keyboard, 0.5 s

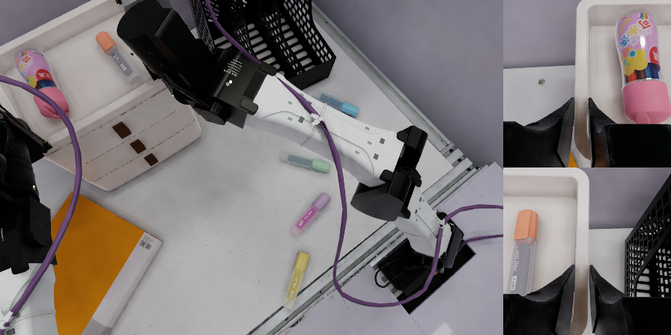R -172 471 356, -52 33 79, 83 -1 55, 14. L -381 473 203, -52 32 79, 84 0 55, 14. Camera 753, -1 96 27, 100 1 0

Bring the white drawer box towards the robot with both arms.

R> x14 L> a1 x14
